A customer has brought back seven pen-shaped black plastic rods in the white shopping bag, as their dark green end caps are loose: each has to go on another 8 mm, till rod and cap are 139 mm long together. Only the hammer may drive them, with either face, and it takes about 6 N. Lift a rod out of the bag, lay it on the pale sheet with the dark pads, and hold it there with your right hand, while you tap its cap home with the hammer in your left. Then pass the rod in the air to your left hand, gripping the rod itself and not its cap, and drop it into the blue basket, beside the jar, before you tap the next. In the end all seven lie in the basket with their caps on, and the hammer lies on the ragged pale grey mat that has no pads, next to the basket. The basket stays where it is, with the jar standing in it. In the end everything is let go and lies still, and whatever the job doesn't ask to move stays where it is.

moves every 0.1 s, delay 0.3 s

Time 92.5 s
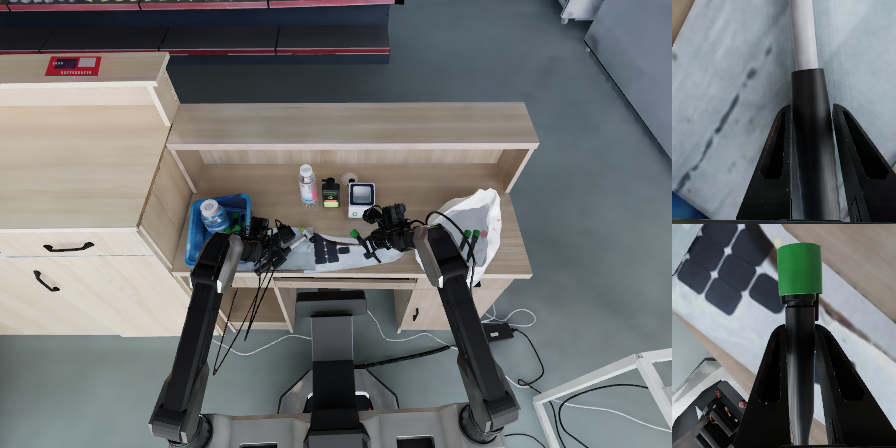C557 R517778413439570537571529564015 L454791408536583542558515420025

R485476501498516515490 L497499495
R485477501498516515490 L496494493
R483478502498516516490 L493480489
R481481501498516516490 L491467488500499499500
R475486500498516515490 L496462485499495494500
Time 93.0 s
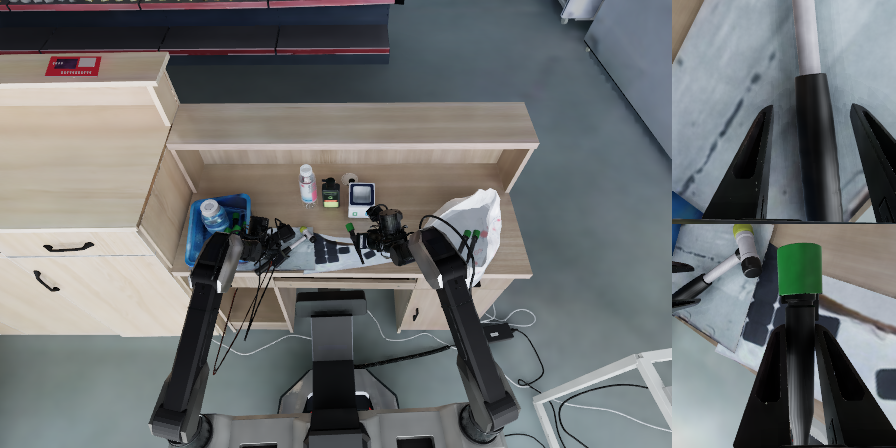C557 R511771412435558549576552540015 L455790409537582543558515420045

R470490500498515515490 L502465482498492490500
R466493499498515515490 L512472478497488485495
R465498498497515515490 L518475476496485482495
R464497498497515516490 L522477473496485481494
R464496499498515516490 L523477473496486481500
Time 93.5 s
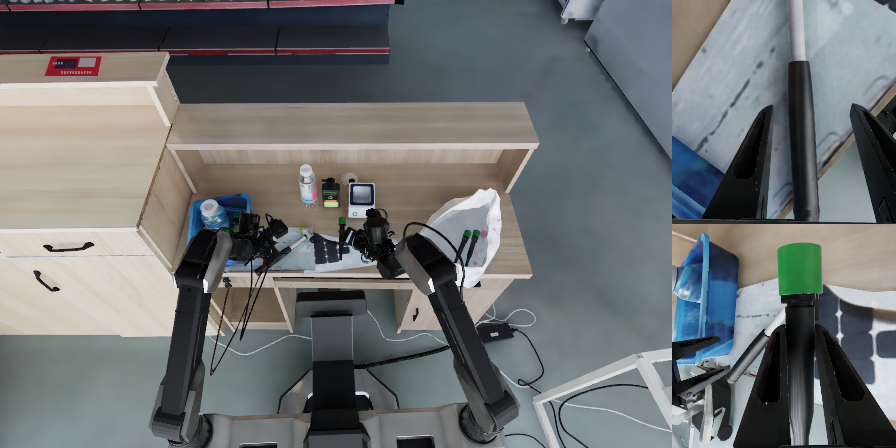C557 R500763413440543567565576509015 L453774403542578546565509425044

R465496499498515515490 L521477474497486481500
R466497498498514514490 L520478475497487482500
R474497498498510511490 L516485480497491487500
R481497499499506507490 L511491485497494492500
R491496501500503503490 L505498492498496496500
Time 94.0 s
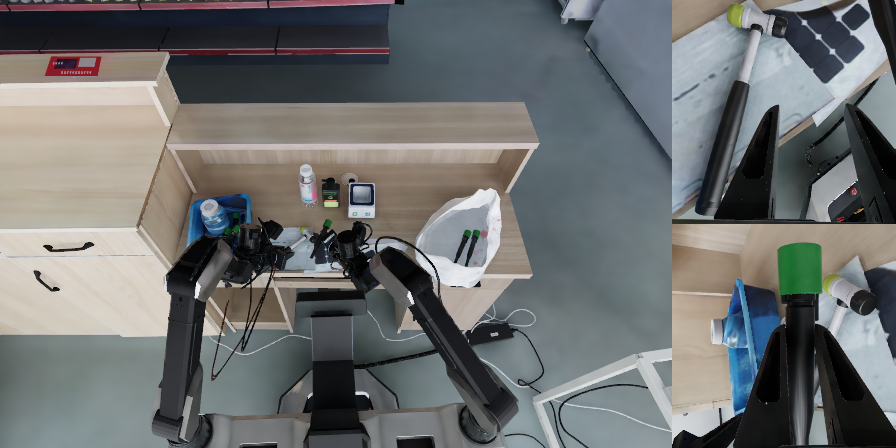C557 R487764412450535579544589488015 L462762394552565556581484443037

R498495503 L502501495
R500494504 L501503497
R501493504 L500503497
R501493504 L500503497
R501494504 L501503497
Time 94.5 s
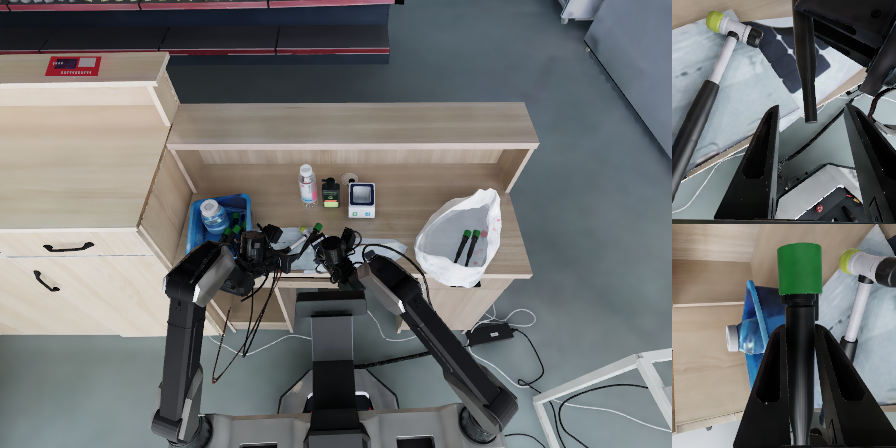C557 R479764410455534583534592481015 L467757389555558561583473451037

R501495503 L501502498
R501496502
R501498501
hold
hold
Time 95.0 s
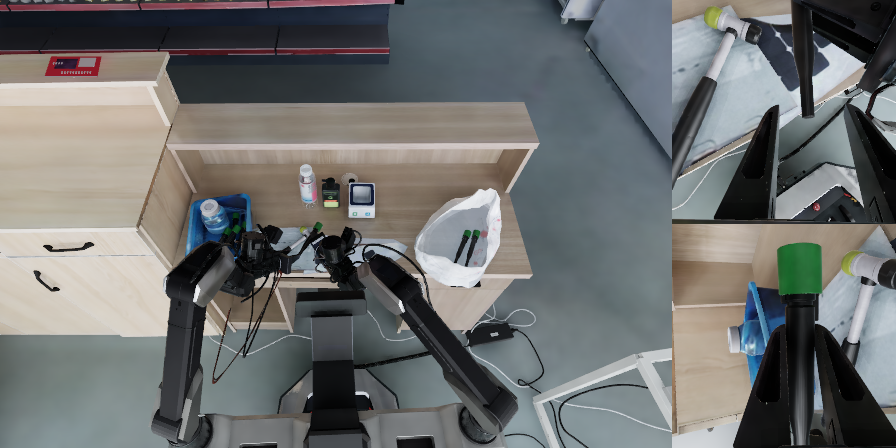C557 R479764411455533583533592481015 L467757389555558560583472452037

L502503502
L504505504
L508510509
L511513512
L512514512
L511513511
L508509509
L505506506
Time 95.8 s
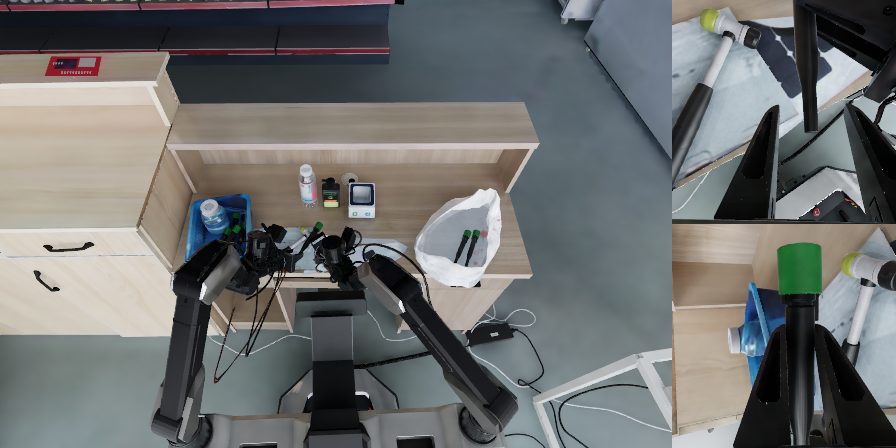C557 R479764411455533583533592481015 L470761392554558561583472452037

L503502503500500500463
L501501501500500500463
L501500501500500500477
L501500501500500500485
L501500501500500500485
